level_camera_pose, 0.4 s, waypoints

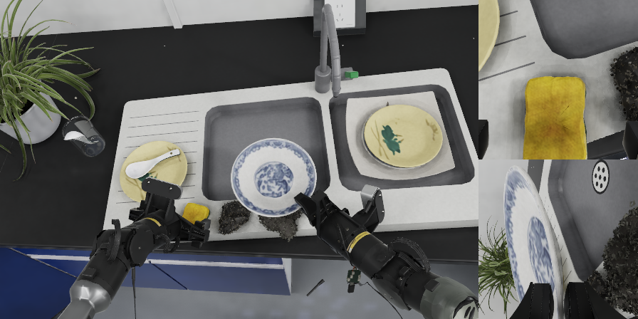R 12 695 289, -59 34 73, 23 94 -25, 5. L -233 738 293, 18 83 53, 94 2 -34, 79. Camera 855, -14 86 49, 99 16 0
R503674322441534573523594475005 L442684323518583553594502466079

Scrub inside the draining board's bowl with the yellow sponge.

R503672322440532573522595476000 L441701320516589541594499465070
